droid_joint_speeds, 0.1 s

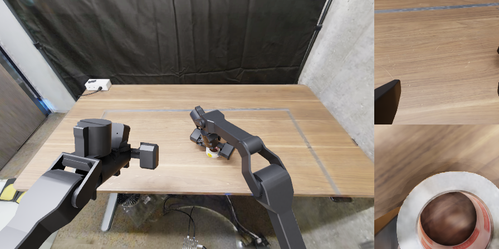R joints 24 141 119 -61 17 59, 480 -87 18, 24 -22 -95, -59 -81 4, 62. L joints -13 63 54 -25 -2 -4, 339 179 239, 81 -15 -57, -16 -99 4, 69. Camera 37 16 641, 69 2 -72, 1 -100 -2

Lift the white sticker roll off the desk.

[0.01, -0.07, 0.10, -0.18, 0.00, 0.01, 0.42, -0.63, 0.11, -0.81, 1.24, -0.19, -0.09, 0.36]
